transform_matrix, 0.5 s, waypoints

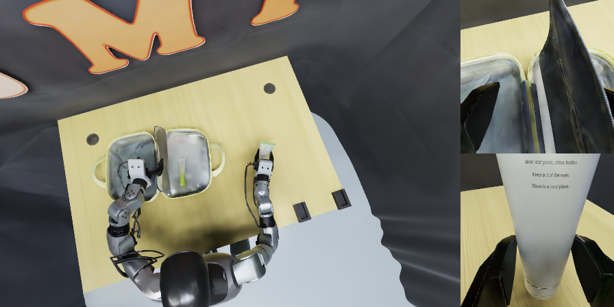R 362 -329 128, 91 -38 -19, -39 -92 0, 44. L 424 110 233, 79 -27 -55, -32 -95 1, 82. Camera 193 -139 1057, 21 -5 -98, -26 -97 0
right matrix: 0.173 -0.386 0.906 0.362 -0.071 -0.923 -0.379 -0.329 0.982 0.001 -0.187 0.128; gripper: 0.044
left matrix: 0.522 -0.322 0.790 0.424 -0.169 -0.947 -0.274 0.110 0.836 0.010 -0.549 0.233; gripper: 0.082

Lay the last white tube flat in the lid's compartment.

right matrix: 0.206 -0.235 0.950 0.361 -0.299 -0.940 -0.167 -0.267 0.932 -0.249 -0.264 0.146; gripper: 0.040
left matrix: 0.523 -0.318 0.791 0.424 -0.165 -0.948 -0.272 0.110 0.836 0.011 -0.549 0.233
